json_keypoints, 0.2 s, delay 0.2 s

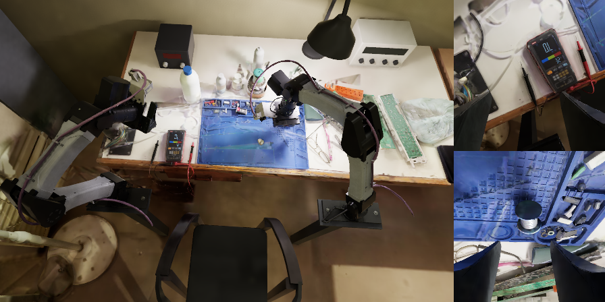R 346 -201 71, 11 2 -99, 98 19 11, 55. L 224 324 212, 61 -28 -74, -42 -91 0, 75. Camera -238 25 984, 42 2 -91, 6 -100 1
{"right": {"points": [332.6, -203.1, 190.0, 309.0, -208.3, 66.6, 382.3, -194.0, 74.9]}, "left": {"points": [150.8, 358.5, 300.8, 203.6, 281.5, 211.7, 243.9, 367.5, 211.8]}}

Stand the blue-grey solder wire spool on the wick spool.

{"right": {"points": [334.6, -207.3, 186.0, 313.0, -211.5, 62.3, 385.5, -196.9, 71.6]}, "left": {"points": [150.8, 358.4, 301.0, 203.7, 281.4, 212.0, 243.9, 367.3, 212.1]}}
